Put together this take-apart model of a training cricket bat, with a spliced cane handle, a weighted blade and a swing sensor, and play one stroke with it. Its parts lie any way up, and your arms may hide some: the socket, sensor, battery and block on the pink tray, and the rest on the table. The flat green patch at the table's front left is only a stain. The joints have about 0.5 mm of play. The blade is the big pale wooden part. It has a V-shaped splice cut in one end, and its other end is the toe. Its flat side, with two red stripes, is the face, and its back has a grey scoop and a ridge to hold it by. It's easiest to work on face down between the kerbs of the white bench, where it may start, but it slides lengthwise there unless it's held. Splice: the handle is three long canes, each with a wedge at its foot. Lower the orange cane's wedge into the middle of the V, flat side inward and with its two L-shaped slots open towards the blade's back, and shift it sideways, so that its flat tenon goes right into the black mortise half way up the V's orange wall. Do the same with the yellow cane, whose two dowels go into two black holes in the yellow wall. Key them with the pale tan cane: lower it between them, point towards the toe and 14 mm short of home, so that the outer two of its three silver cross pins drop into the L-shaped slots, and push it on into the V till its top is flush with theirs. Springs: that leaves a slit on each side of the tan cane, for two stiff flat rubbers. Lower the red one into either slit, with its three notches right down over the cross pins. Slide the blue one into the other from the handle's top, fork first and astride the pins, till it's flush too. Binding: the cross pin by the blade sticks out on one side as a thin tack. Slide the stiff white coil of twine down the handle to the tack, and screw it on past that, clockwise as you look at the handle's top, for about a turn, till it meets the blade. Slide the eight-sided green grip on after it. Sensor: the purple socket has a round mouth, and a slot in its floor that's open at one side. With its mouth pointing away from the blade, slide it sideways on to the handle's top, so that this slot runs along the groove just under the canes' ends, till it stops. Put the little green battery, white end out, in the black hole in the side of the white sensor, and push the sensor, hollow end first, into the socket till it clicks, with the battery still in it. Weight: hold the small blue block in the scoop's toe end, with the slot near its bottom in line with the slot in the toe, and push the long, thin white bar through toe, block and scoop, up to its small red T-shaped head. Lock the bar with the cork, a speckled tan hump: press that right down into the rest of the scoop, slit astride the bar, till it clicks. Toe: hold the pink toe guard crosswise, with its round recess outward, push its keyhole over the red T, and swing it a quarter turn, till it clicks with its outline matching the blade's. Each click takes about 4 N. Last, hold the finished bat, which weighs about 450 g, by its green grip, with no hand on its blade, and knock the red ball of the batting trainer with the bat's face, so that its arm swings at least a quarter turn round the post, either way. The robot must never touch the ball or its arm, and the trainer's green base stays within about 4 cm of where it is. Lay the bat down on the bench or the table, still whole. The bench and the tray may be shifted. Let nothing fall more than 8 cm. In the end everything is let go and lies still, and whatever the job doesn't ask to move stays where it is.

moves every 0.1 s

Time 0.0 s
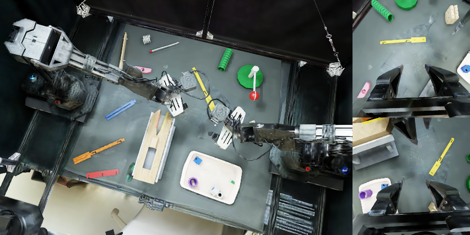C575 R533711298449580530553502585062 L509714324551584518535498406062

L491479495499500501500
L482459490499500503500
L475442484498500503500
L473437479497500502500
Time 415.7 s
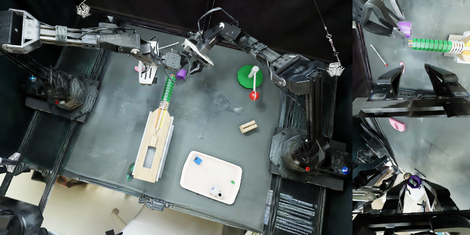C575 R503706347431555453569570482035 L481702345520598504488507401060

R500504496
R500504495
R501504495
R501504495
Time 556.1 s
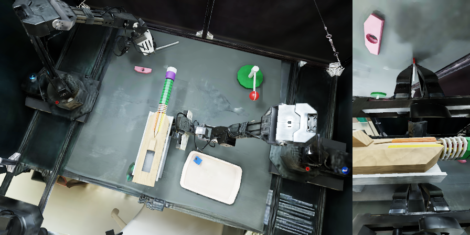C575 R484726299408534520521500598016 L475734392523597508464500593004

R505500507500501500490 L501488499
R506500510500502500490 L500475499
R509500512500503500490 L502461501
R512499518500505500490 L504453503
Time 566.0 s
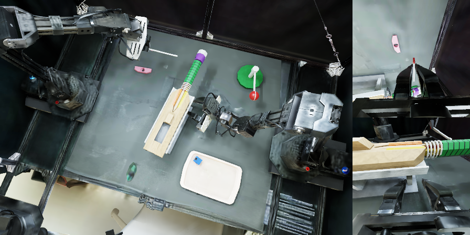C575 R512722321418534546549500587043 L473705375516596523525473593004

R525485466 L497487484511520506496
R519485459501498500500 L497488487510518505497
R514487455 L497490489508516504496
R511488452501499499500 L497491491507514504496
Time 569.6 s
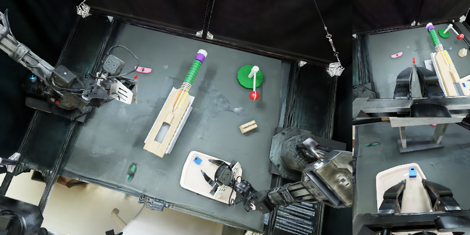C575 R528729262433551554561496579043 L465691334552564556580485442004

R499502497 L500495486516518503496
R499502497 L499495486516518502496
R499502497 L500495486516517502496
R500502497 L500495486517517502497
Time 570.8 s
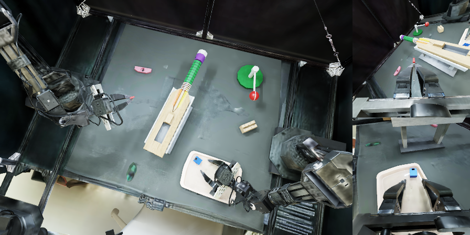C575 R527729261433551554560496580043 L462690317581539544532534411004

R501501498 L500498484520515499496
R501501498 L500499485520514499496
R501501498 L499499484520514498497
L499500484520514498497
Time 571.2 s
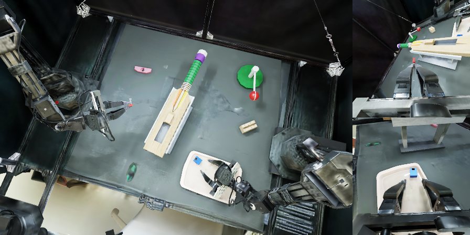C575 R527729261433551553560496580043 L462691311589529536516553417004

L499499484520514498496
L499500484520513498496
L498500483520513497497
L498501483520513496496
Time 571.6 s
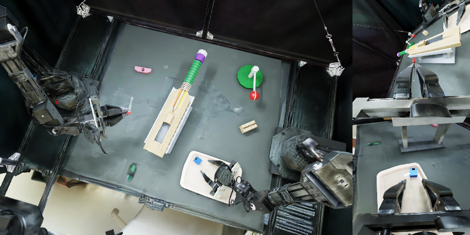C575 R527729261432551553560496580043 L461691305594521526504570429004

L498501482520513496496
L498501482520513496496
L498501482520512496496
L498502482520512495496
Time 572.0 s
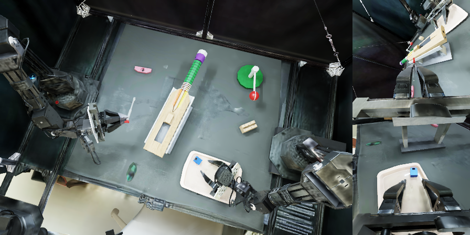C575 R527729261432551553560496580043 L460692299598513514497585447004

L498503482520512495496
L497503481520512495496
L497504481520512495496
L497505480520512494496
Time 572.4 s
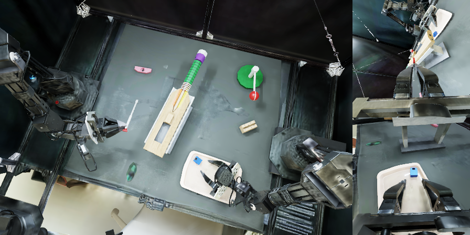C575 R527729261432551553560496580043 L459694292600506501494595469004

L497506483518510494496
L497506485516509495496
L498503491510505497496
L499503493509504497496
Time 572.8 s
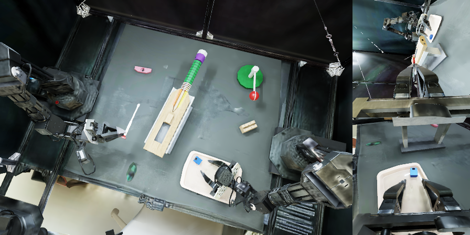C575 R527729261432551553560496580043 L458697287600503492496599486004

L499504493509504497496
L499504493509504497496
L499501496505503497496
L499501496505503498496
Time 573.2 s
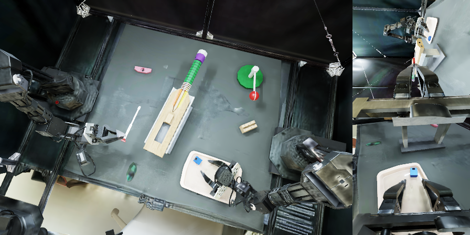C575 R527729261432551553560496580043 L457698285599502488497600493004

L499502495506503497496
L498503495507503497497
L498503495507503498496
L499501497504502498496
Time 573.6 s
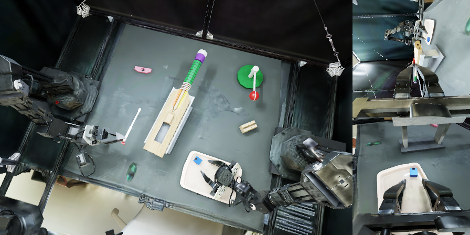C575 R527729261432551553560496580043 L457699283599501485499600500004

hold
hold
L501498502
L501498502
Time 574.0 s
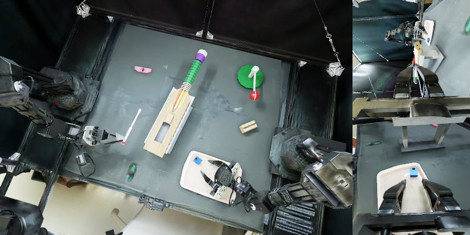C575 R527729261432551553560496580043 L457699283599501484499600501004

L500499502
L500499502
L501499503
L501499503
L500499502
L500499502
L501499502
L501499502
L500499502
L500499502
L501499502
L501499502
L501499502
L500499502
L500499502
L501499502
L501500502
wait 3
R496502504499501501496
R493504507497501502500 L500500502
R494504507497502501500 L500500502
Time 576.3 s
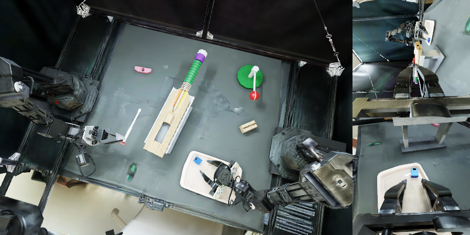C575 R526730261432551552560497580040 L457699283599500484500600501004

R494504508497502501500
R494504507497502501500
R493504507497502501500
R495502505
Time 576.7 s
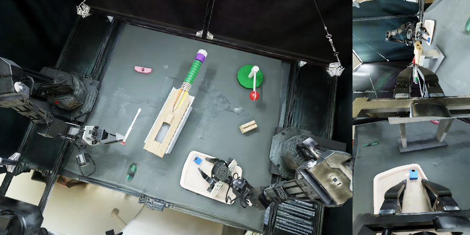C575 R525731264432552552560499580040 L457699283599500484500600501004

R494502503
R493502503
R493502503
R494502504
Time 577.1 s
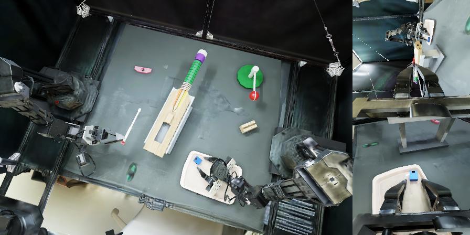C575 R524732264432552552560499580040 L457699283599500484500600501004

R495502503
R495503504
R496502503
R497502503
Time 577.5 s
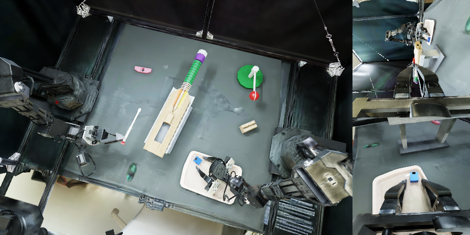C575 R523732265431551552560500580039 L457699283599500484500600501004

R498502503
R498502502
R498502502
R498502502
R498502502
R498502502
R498501502
R499500502499500500500
R499499501
R499498501
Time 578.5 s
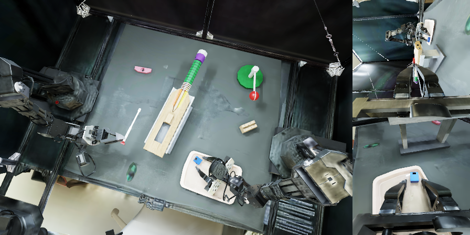C575 R523732265431551551560500580039 L457699283599500484500600501004

R500499502499499500500
R500499503
R500498503
R500499502
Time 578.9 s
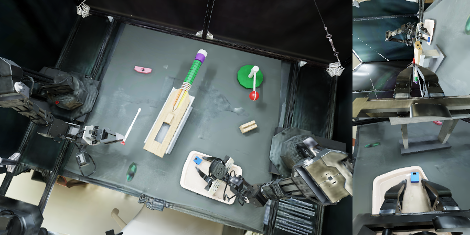C575 R522732265430551550558499581039 L457699283599500484500600501004

R500498502
R500499502
R500499502
R500499502
R500499502
R500499502
R500499502
R500499502
R500499502
R500499502
R500499502
R500499502
R500499502
R500499502
R500499502
R500499502
R500499502
R500499502
R500499502
R500499502
R500499502
R500499502
R500499502
R500498502
R500497502
R500498503499501500460
R500497502499501500460
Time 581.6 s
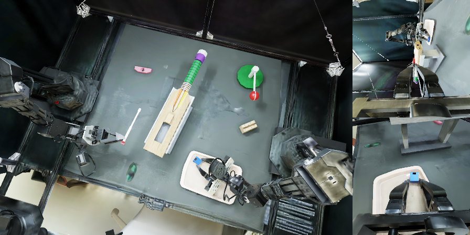C575 R522732264430552550558500581024 L457699283599500484500600501004

R500498502499501501474
R501498503499501501477
R500497502499501501477
R500498502499501500477
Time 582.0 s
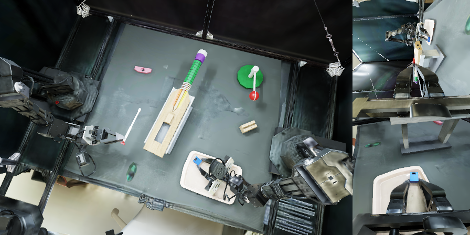C575 R522732264430552550558500581023 L457699283599500484500600501004

R500498502
R500498502
R500497502
R500497502
R500498503
R500498502
R500498502
R500498502
R500498502
R500498502
R500498503
R500498502
R499498501
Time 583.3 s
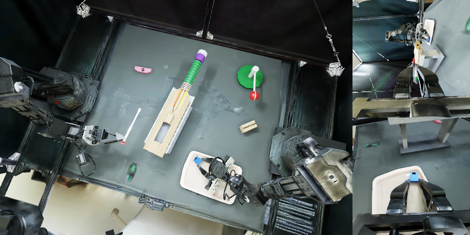C575 R523732265431552550559500581023 L457699283599500484500600501004

R499498500
R499498500
R499498500
R499498500
R499498500
R499498500
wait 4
R499492501
R499484500
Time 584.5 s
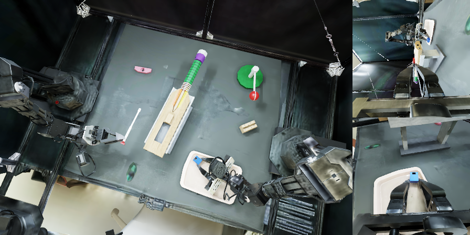C575 R522730265431552550559500581023 L457699283599500484500600501004

R500471500499501501490
R500463500
R498466501493501503490
R496473501487502505490
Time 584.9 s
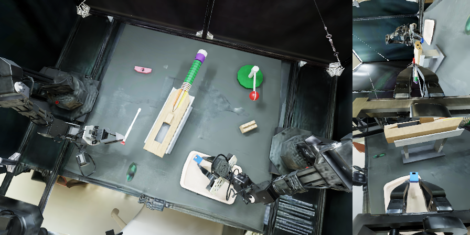C575 R522718265430552548559506580023 L457699283599500484500600501004

R494481503483503506490
R492485502481503507490
R491487502480503508490
R491488502480503508490
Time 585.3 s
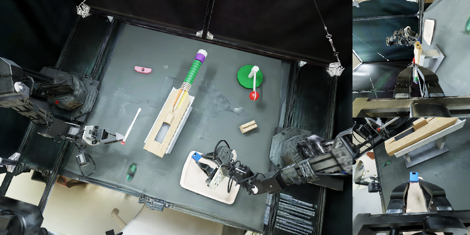C575 R520712267427556539562530573023 L457699283599500484500600501004

R490488502480503507490
R489488502479503506490
R488488502479503506490
R487487502479503506490
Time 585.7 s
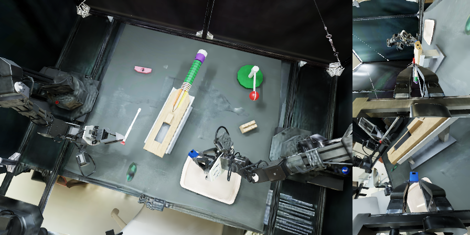C575 R517707269424559528562553558023 L457699283599500484500600501004

R487487501479503505490
R485486501479503505490
R483484501479502505490
R482483501479502505490
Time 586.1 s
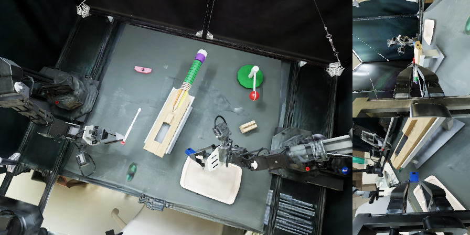C575 R513704270422560516562569538023 L457699283599500484500600501004

R481482502479503504490
R481482502479503503490
R481481502478502502490
R481482503477502501490
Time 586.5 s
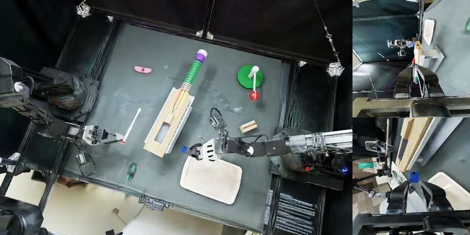C575 R509699272421561504561578515023 L457699283599500484500600501004

R480481504477502499490
R479483503478502497490
R480486504480500494490
R481488506482499493490
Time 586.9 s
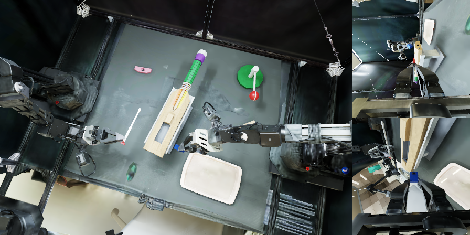C575 R504694273423563489564576489023 L457699283599500484500600501004

R481488507482499492490
R480489506481499491490
R480489506482499489490
R480489506483499488490
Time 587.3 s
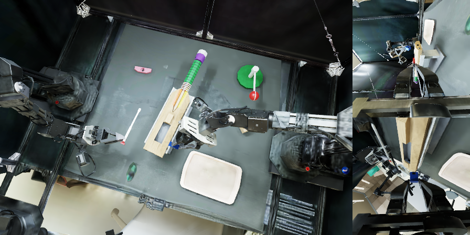C575 R499691275431568474573563472023 L457699283599500484500600501004

R480489506484499487490
R480490507485499486490
R480491508486499484490
R481492508488499482490
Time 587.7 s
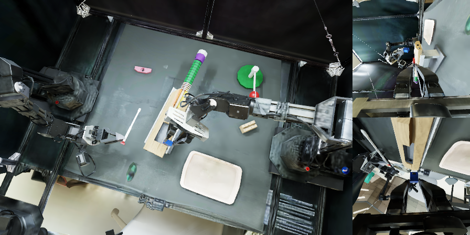C575 R493688278445574461583541462023 L457699283599500484500600501004

R481492507490499481490
R481492508492499481490
R482494507495500481490
R483496508497501482490
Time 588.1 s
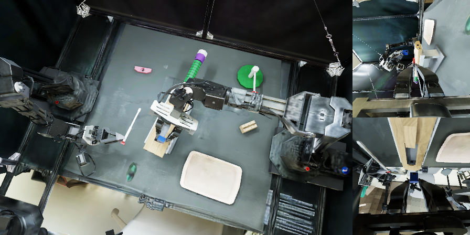C575 R488688281464581454589515457023 L457699283599500484500600501004

R488496505499500489490
R491498502500499492490
R491500500500500492490
R493502499500500495490
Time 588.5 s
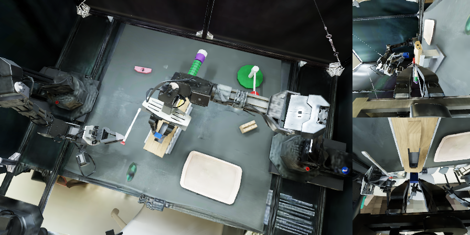C575 R485689284474585454590503456023 L457699283599500484500600501004

R495503497
R495501495
R496502495
R496503494
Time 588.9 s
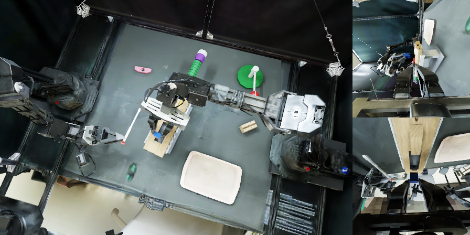C575 R484691284474585455589503455023 L457699283599500484500600501004

R497505494
R498504493
R499502493
R499500493
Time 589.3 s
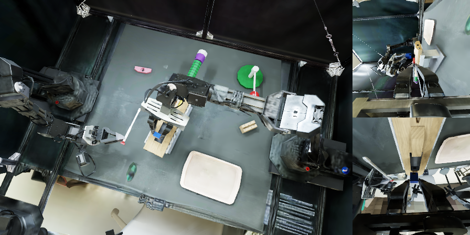C575 R484692284474586455589503455023 L457699283599500484500600501004

R499500493
R499499493
R499499493
R499499493
R499499493
R499499493
R499499494
R499499496
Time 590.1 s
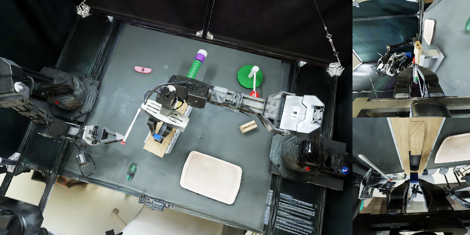C575 R484692283475585454590503456023 L457699283599500484500600501004

hold
hold
R499498500
R499498500
R499498500
R499498500
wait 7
R501503500
R501506501
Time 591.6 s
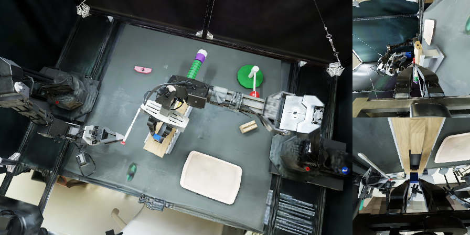C575 R484692283475585454590503456023 L457699283599500484500600501004

R502509501500499500490
R504511501
R504512501
R504512501500500499490
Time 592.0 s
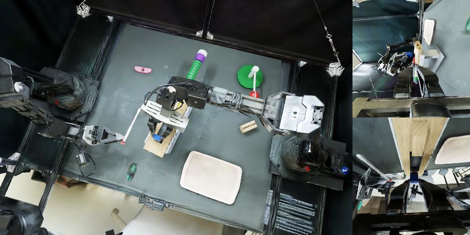C575 R484693283474585454591504458023 L457699283599500484500600501004

R503511502
R503510502
R503510501
R503510501
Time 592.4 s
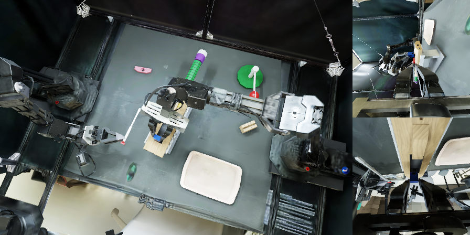C575 R484695283474585454591505458023 L457699283599500484500600501004

R503510501
R503510501
R503509501
R503507501
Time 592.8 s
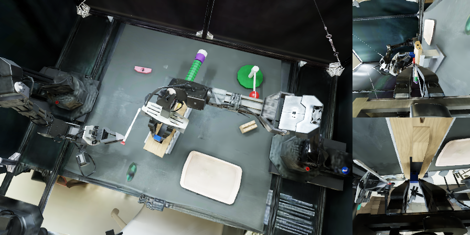C575 R484697283474585455591505458023 L457699283599500484500600501004

R503505501
R503505501
R503505501
R503505500
R503504500
